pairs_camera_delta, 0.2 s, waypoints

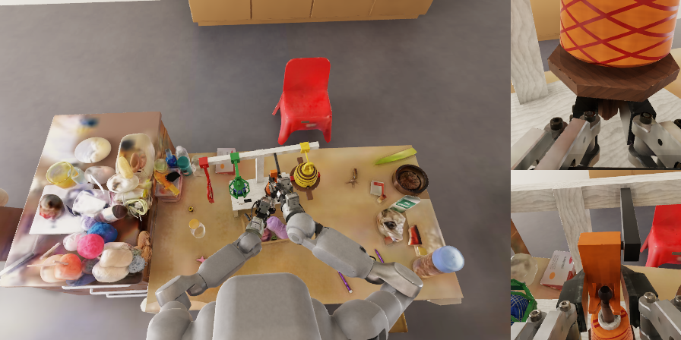R 74 23 1253, -27 -59 76, 95 -27 14, 30. L 83 94 1419, 36 -73 59, 93 32 -17, 16. Camera 1451, -1 -46 -89

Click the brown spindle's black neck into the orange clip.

R: position x=+0 y=+0 z=+0 grip=-9 | L: position x=-5 y=-6 z=+3 rotation rx=+0.0 ry=-0.2 rz=-0.3 grip=-16
